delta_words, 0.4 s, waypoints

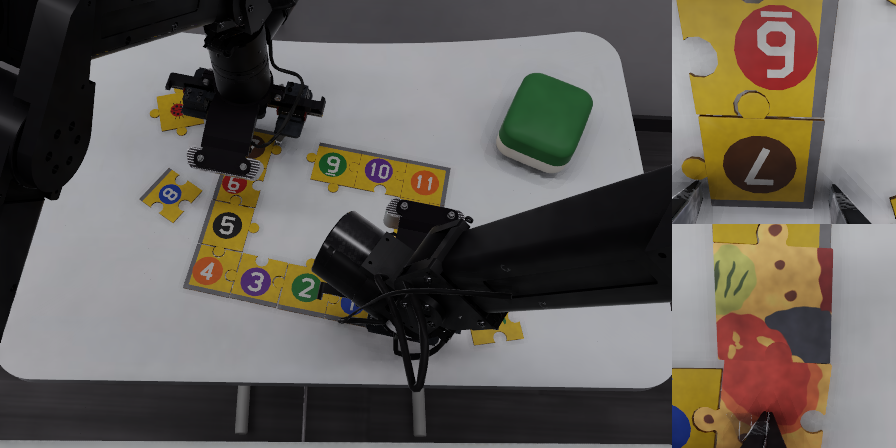R 83 696 225, 3 96 29, 98 3 -20, 0. L -86 698 445, -1 100 2, -98 -1 21, 63. Camera 711, 2 91 42, 100 -2 0

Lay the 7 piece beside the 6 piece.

R right 7 down 9 near 7 tipnear 2 cw 1 tipright 1 L right 3 up 15 away 2 tipaway 0 open 1
